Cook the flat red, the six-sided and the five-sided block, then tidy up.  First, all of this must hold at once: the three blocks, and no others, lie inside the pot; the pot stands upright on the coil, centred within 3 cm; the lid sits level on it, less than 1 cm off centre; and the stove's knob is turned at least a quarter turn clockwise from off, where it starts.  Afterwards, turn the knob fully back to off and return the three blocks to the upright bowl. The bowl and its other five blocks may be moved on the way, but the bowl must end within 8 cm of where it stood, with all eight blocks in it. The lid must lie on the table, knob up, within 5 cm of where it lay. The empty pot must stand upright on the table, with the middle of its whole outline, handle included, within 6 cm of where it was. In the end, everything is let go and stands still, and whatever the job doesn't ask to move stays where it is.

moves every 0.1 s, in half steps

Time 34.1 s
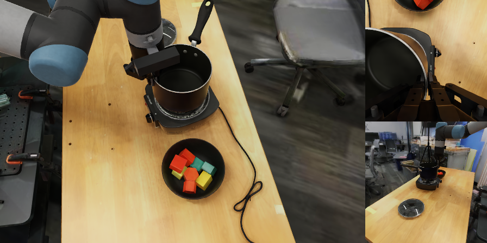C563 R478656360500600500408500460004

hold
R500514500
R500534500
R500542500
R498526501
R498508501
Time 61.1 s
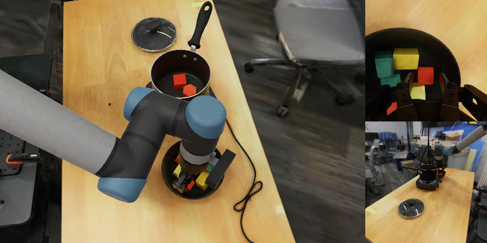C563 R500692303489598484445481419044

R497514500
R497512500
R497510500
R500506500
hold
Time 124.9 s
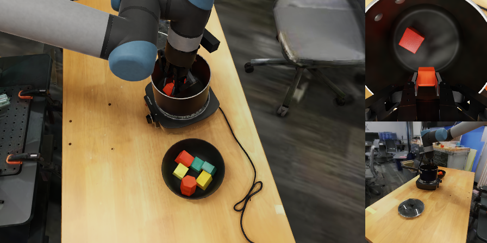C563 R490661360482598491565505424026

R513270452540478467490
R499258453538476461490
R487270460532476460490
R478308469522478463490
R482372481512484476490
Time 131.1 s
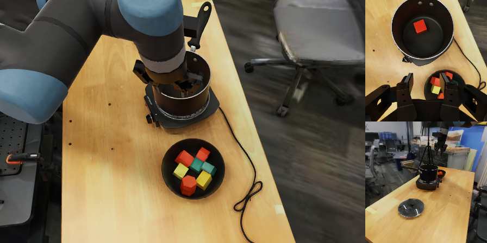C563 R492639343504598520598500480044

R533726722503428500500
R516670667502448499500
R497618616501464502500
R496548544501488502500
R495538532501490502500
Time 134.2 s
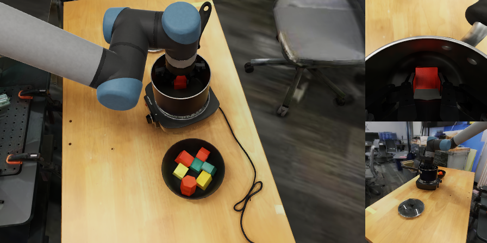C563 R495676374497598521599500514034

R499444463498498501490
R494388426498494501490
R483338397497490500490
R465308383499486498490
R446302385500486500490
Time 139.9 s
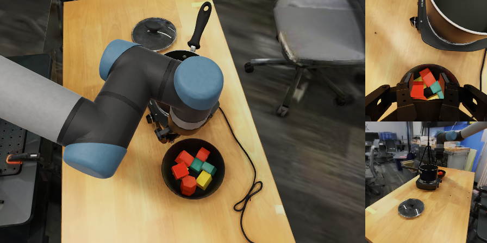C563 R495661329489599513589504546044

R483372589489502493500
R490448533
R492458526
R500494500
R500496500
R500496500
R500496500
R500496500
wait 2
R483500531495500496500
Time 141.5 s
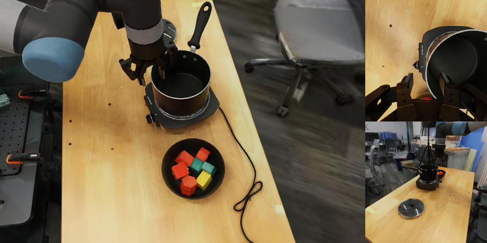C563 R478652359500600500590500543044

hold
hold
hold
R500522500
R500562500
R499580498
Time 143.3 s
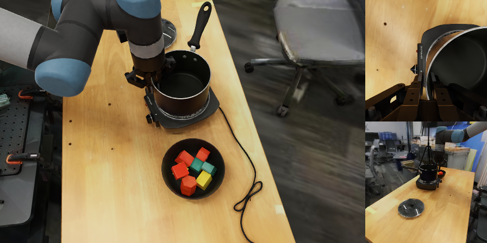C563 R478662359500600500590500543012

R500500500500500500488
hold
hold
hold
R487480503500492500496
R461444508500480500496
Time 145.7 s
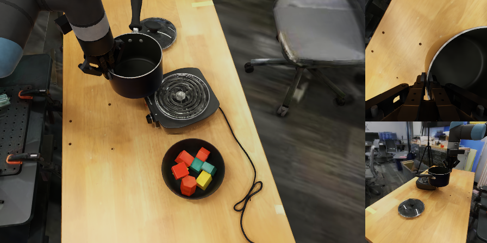C563 R445658366500600500568500573004

R340548528500456500496
R369544523500464500496
R413532515500476500496
R461516508500488500496
R491506502
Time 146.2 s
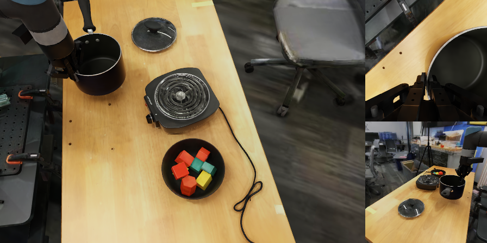C563 R423665370500600500551500586004

hold
hold
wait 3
R500524500
R503574500
R500614500
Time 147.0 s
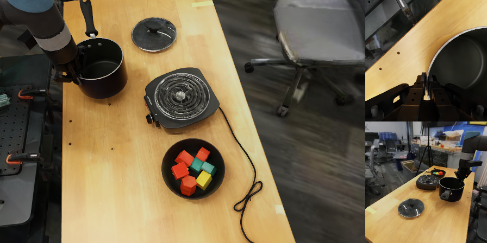C563 R423672370501600500551500586004

R494606499
R494554499
R497516500
hold
hold
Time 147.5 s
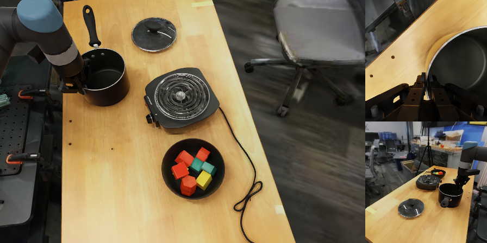C563 R423682370500600500551500586004

hold
R499500498501500502540
R499500498501500502540
R500500500500500500540
R500500500500500500540
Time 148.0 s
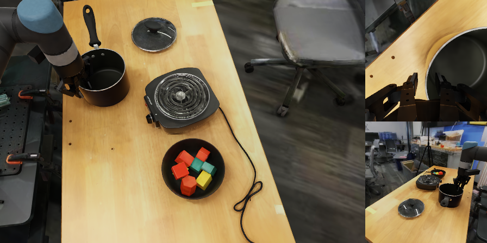C563 R423682370500600500551500586036

R500500500500500500540
R500500500498500501540
R500500500500500500529
R500500500500500500516
hold
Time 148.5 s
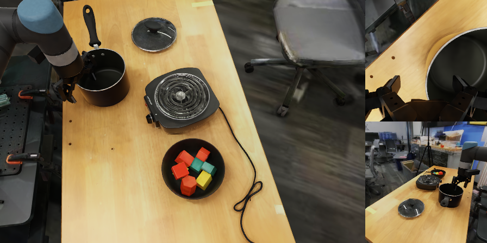C563 R422682370500600500551500586085

hold
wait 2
R503488500
R510456500
R513412500
R510378500
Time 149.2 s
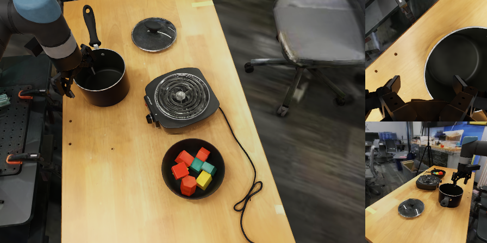C563 R424673370499600500551500586085

R500364500
R490376500
R488414501
R493460501
R497490500
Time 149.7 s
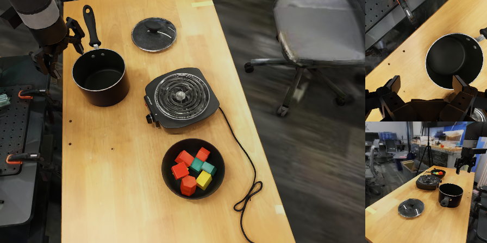C563 R423653370500600500551500586085

hold
hold
hold
hold
hold
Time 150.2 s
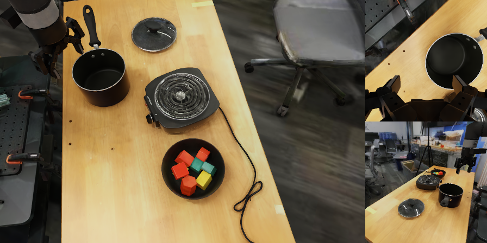C563 R423652370500600500551500586085

hold
hold
hold
hold
hold
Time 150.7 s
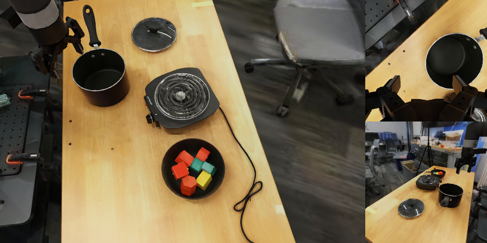C563 R423652370500600500551500586085

hold
hold
hold
hold
hold
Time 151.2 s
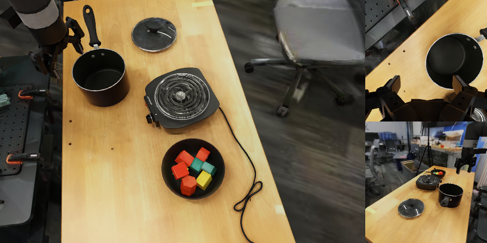C563 R423652370500600500551500586085

done
